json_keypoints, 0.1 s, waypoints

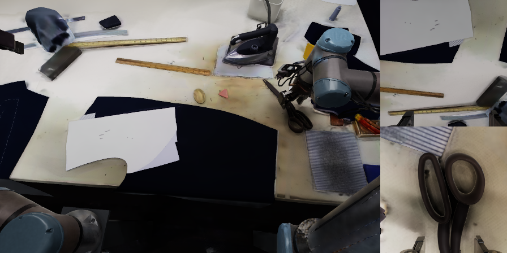R 511 -320 26, 0 0 -100, -33 94 0, 60. L 375 442 428, 47 0 -88, 1 100 0, 88. Camera 69 -6 745, 41 8 -91, 8 -100 -6
{"right": {"points": [510.7, -319.2, 146.2, 524.4, -357.4, 26.3, 497.8, -281.6, 26.0]}, "left": {"points": [318.0, 442.0, 533.2, 375.4, 495.7, 427.8, 374.4, 388.1, 427.3]}}

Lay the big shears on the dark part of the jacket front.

{"right": {"points": [509.7, -318.5, 138.0, 523.0, -356.5, 18.2, 496.9, -281.2, 17.9]}}
